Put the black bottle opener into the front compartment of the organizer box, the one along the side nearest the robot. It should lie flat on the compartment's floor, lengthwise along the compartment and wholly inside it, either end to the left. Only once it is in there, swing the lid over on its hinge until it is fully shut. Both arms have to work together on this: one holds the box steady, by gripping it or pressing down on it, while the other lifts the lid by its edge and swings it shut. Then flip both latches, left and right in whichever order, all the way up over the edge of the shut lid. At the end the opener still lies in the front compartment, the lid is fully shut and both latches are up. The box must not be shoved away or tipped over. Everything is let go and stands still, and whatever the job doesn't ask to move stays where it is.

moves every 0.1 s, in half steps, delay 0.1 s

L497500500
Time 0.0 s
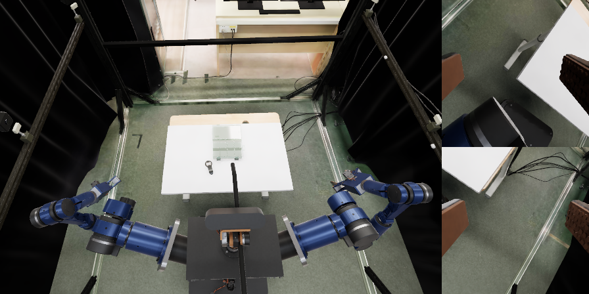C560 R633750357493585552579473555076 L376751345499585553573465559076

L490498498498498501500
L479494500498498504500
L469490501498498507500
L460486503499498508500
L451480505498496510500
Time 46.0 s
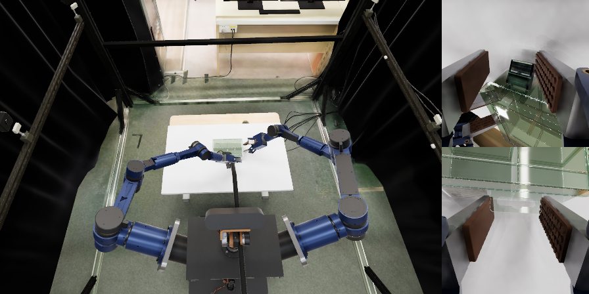C560 R535833441445583513496483598040 L524832417556578527417554515040

L480498499
L484506509
L495514515
L500512518
L503508519
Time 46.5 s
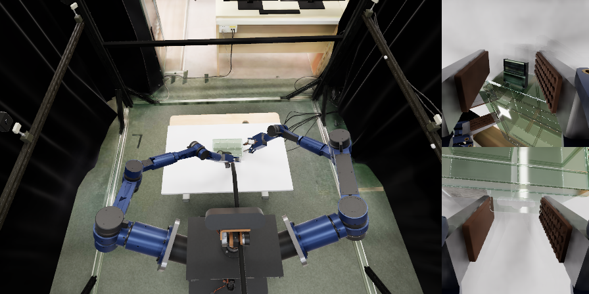C560 R535833441445583513497483598040 L523833418557578527418554517040

L508504509
L511500501
L509498492
L505498485
L504494483
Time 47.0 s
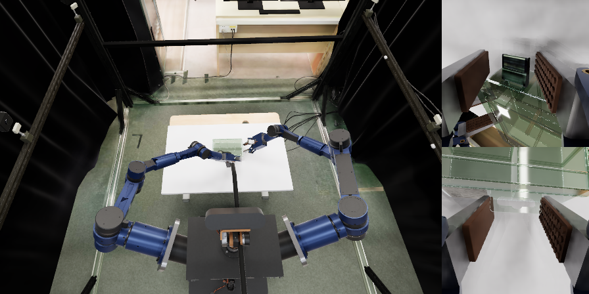C560 R535833441445583513497483598040 L525834418556578527417554516040

L504492486
L503488492
L505486496
L504484502
L505484506
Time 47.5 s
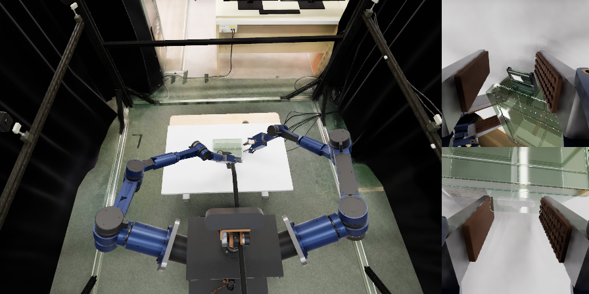C560 R535833441445583513497483598040 L525831416556578527417554516040

L507486508
L509486511
L509490513
L509492511
L505494509
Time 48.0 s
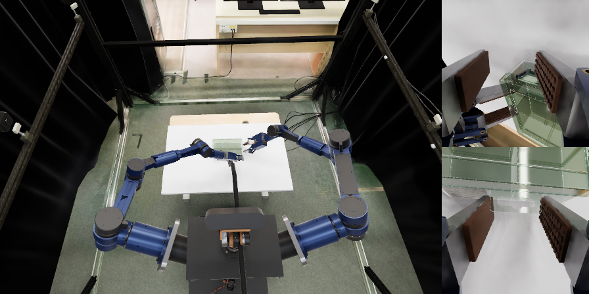C560 R535833441445583513497483598040 L528827419557578527418554516040

L502498509
L501500504
L501500502
L498496494
L494494484
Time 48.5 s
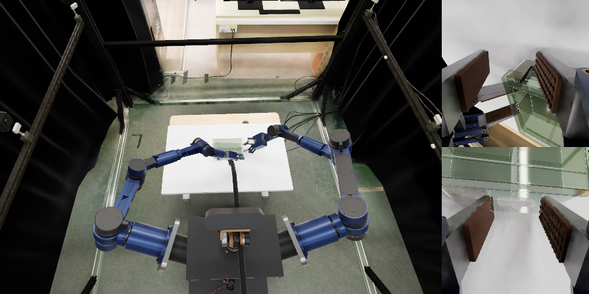C560 R535833442445582513497483598040 L528827419556578527417554516040

L478476484
L465458488
L455450497
L451450498
L472470501
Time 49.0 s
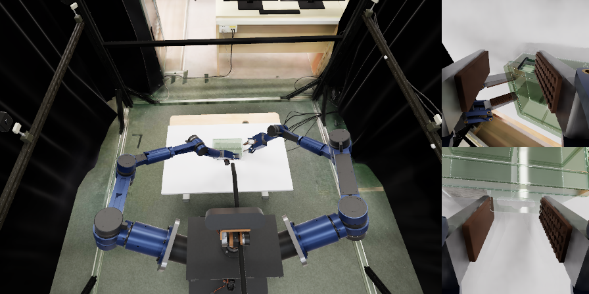C560 R535833441445582513497483598040 L519817416557578527418554516040

L493492504
hold
hold
L487508500
L456526504499502498500
L420546506
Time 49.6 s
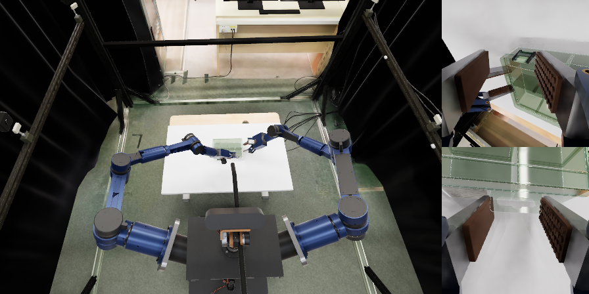C560 R535833441445582513497483598040 L514817417557578526418554518040

L393558508
L388560505
L396552502
L429536500
L473514499
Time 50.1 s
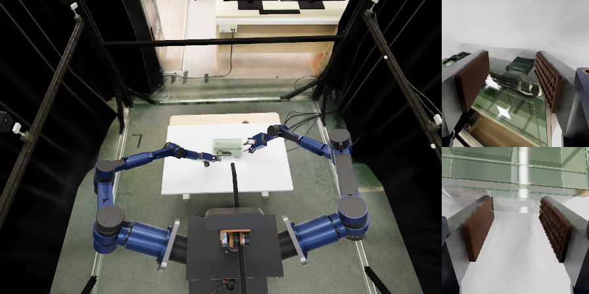C560 R535833441445582513497483598040 L488831418557578526418554517040

L494504500
hold
hold
hold
L508504503
L523514512
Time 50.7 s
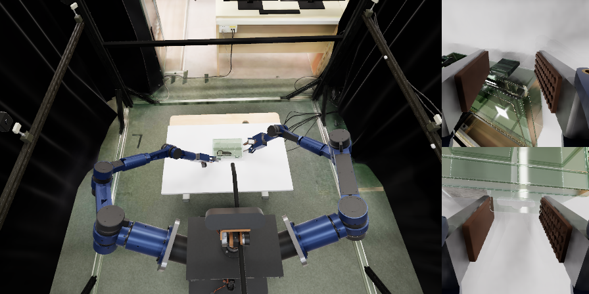C560 R535833441445582513497483598040 L489831417557578526418555517040

L528514511
L514506504
hold
hold
hold
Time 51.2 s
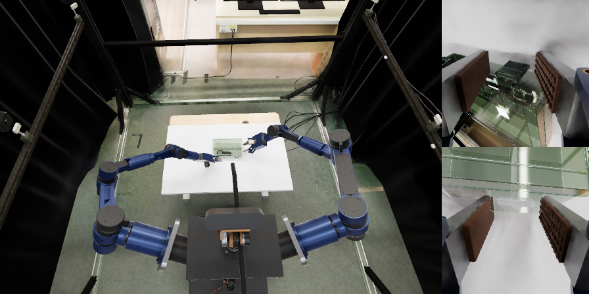C560 R535833441445582513497483598040 L492833419557578526418555517040

hold
L501500502
L503500503
L504500502
L503502503
L504502505
L504500505
L503500503
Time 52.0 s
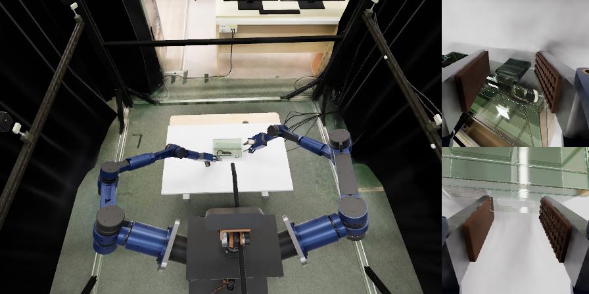C560 R535833441445582513497483598040 L493833420557578526418555517040

L504500502
L500500500
L500500500
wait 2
L502500499
L500498497
L502498496
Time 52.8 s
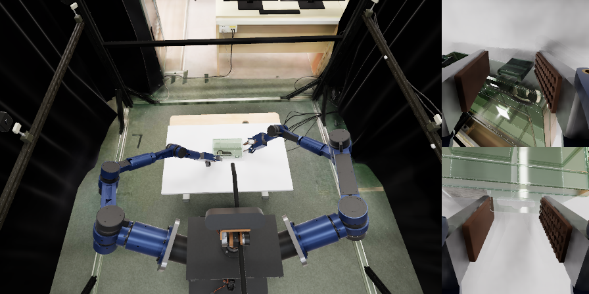C560 R535833441445582513497483598040 L493833420557578526418555517040

L503498497
hold
L503500500
L506500500
L506500500
L506500500
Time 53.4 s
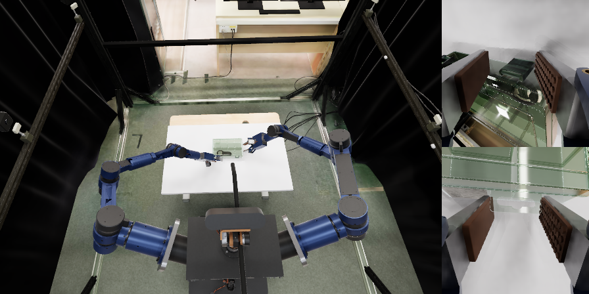C560 R535833441445582513497483598040 L494833420557578526418555517040

L506500500
L506500500
L506500500
L500500500
L500500500
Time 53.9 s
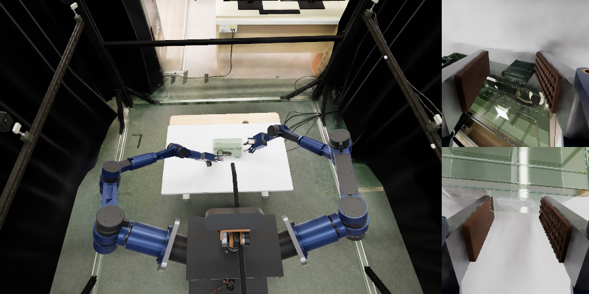C560 R535833442445582513497483598040 L495833420557578526418555517040

hold
hold
L504500499
L507500499
L508498493
L505498488
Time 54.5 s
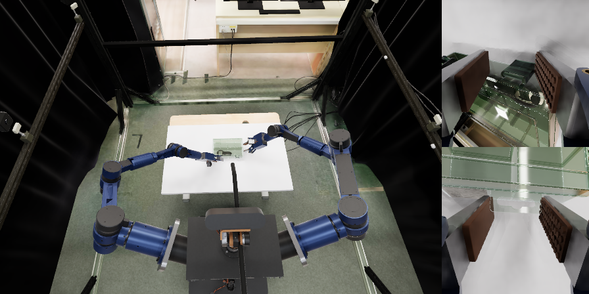C560 R535833442445582513497482598040 L495834420557578526418554516040

L504498486
L504498486
L504496486
L504494489
L503492492
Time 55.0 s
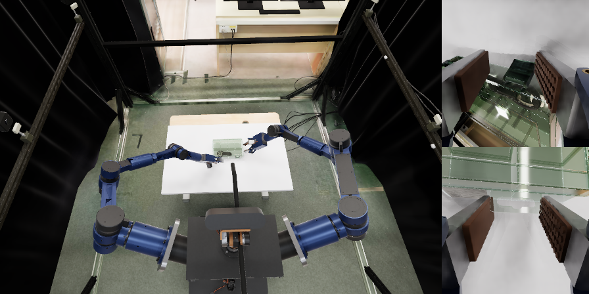C560 R535833441445583513496482598039 L495833417556578526417554516040

L502490493
L492494497
L482498497
L485506507
L495512515
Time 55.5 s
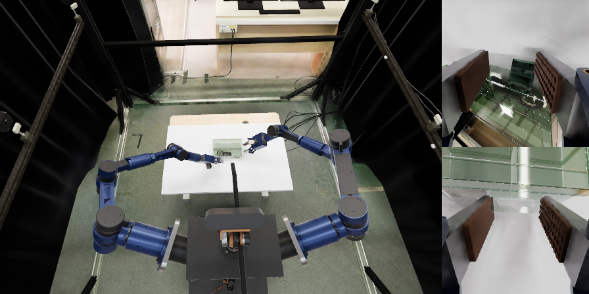C560 R535833441445583513497483598040 L495831416557578526418555518040

L500512518
L503508519
L506504510
L510502502
L508500491
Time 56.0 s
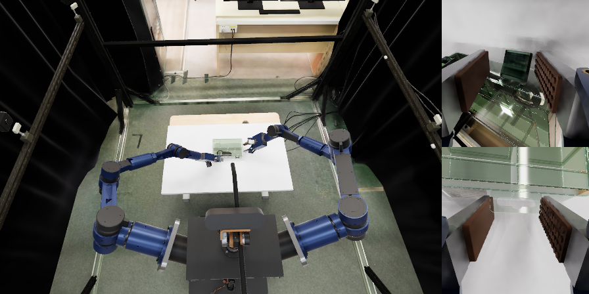C560 R535833441445583513497483599039 L496833419557578526418555517040

L505498485
L505494485
L505490488
L503488492
L503486495
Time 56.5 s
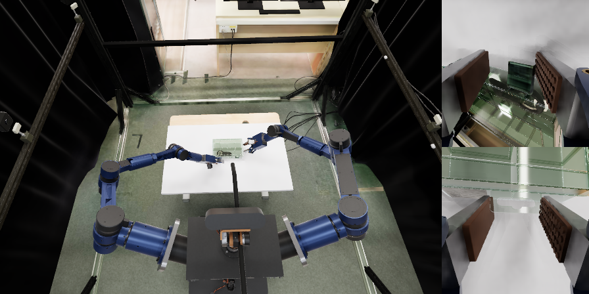C560 R535833441445583513497483598039 L496832416557578526418554517040

L504486502
L505484506
L508486509
L509488511
L509490511
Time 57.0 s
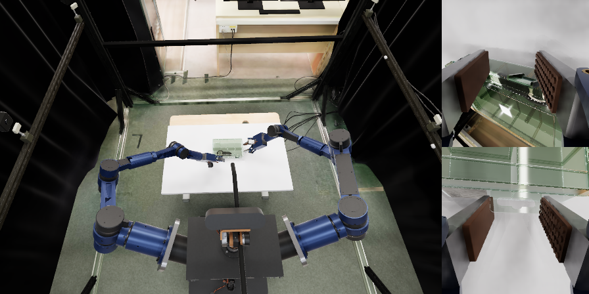C560 R535833441445583513497483598039 L498828417557578526418555517040

L509492513
L506494510
L502496509
L500498506
hold
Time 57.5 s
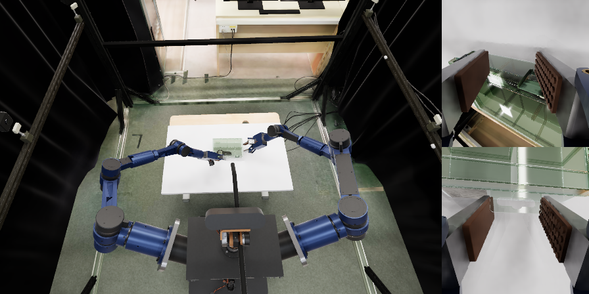C560 R535833442445582513498483599039 L499827418557578525418555517040

L499496493
L494494484
L477476486
L464460489
L455452494
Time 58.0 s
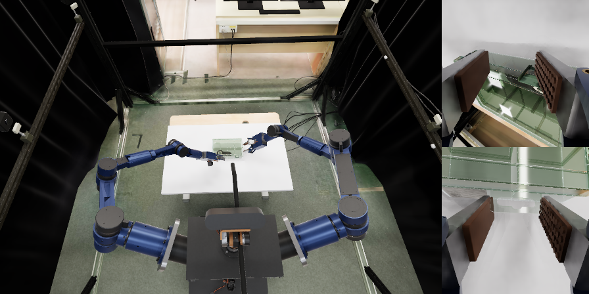C560 R535833441445582513497483598039 L495822416557578526418555517040

L452448497
L470470499
L491492502
hold
hold
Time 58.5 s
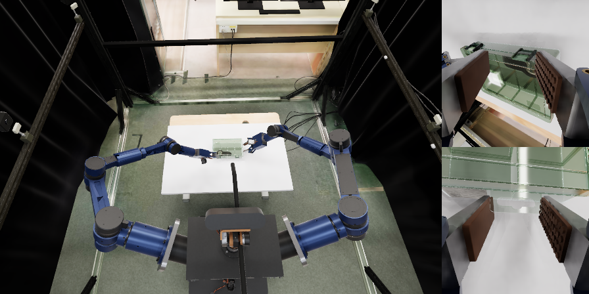C560 R535833441445582513497483598039 L489815416557578526418555517040

hold
R500500500500500500537 L500500500500498500535
R500498500500500500537 L500498500500498500535
R502496499500500500533 L494486500501500502525
R504496499500500500514 L489476499500500500507
R504496502 L489474502
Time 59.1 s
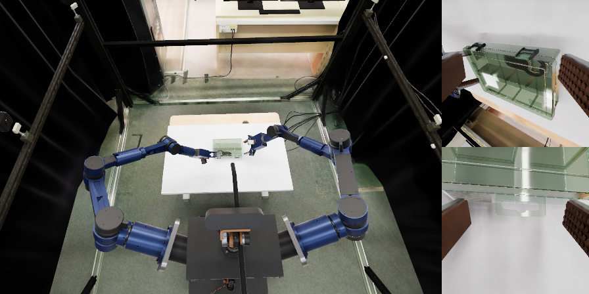C560 R534833441445582512497483599075 L488813416557578526418555517075

R504496502 L490480501
R511478501 L486466499
R518458500 L479448500
R531426502 L476442502
R541402504 L476442502
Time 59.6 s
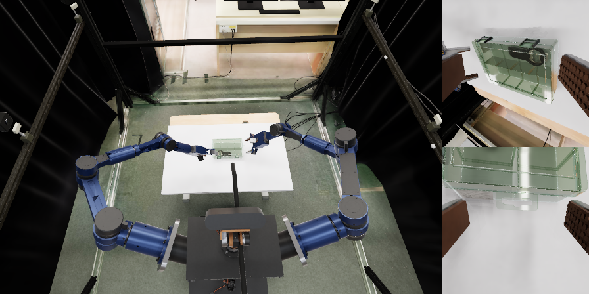C560 R538824440445582512497484599075 L484802415557578526418555516075

R525438505 L486468502
R508482506 L494492502
hold
hold
hold
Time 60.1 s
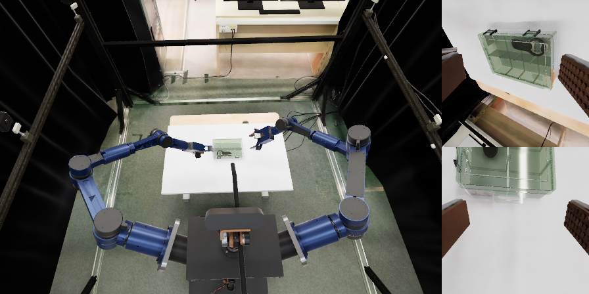C560 R542815441445582513497483598075 L482797416557578527418555517075

hold
hold
hold
hold
hold
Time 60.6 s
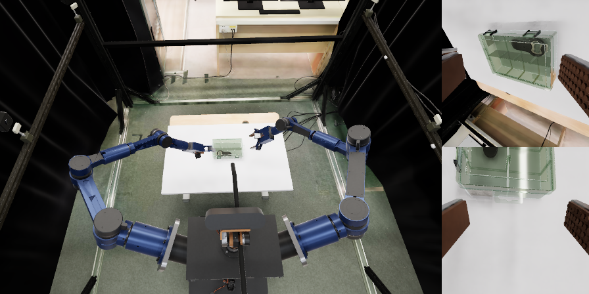C560 R542815441445582513497483598075 L482797416557578527418555517075

hold
hold
hold
hold
hold
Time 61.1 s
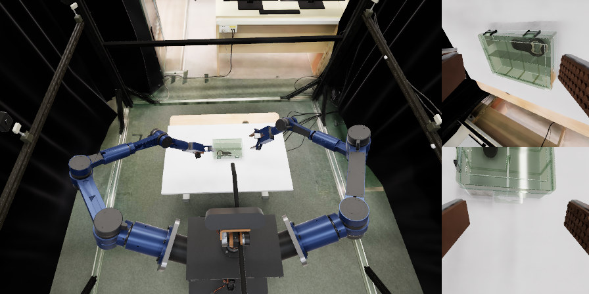C560 R542815441445582513497483598075 L482797416557578527418555517075

done
